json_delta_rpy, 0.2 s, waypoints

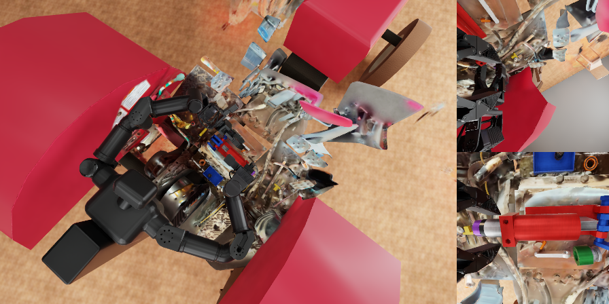R 487 -303 191, 28 -2 -96, 96 -5 28, 57. L 546 -196 346, 0 -90 -43, -49 -37 79, 57. Camera 324 -289 1586, 12 10 -99, 66 -76 0

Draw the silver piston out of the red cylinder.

{"right": {"position": {"x": 0.0, "y": 0.0, "z": -8.0}, "rotation": {"roll": -0.1, "pitch": 0.3, "yaw": 0.1}, "grip": 0.56}, "left": {"position": {"x": -0.4, "y": -0.3, "z": 0.1}, "rotation": {"roll": -0.3, "pitch": 0.1, "yaw": 0.0}, "grip": 0.56}}
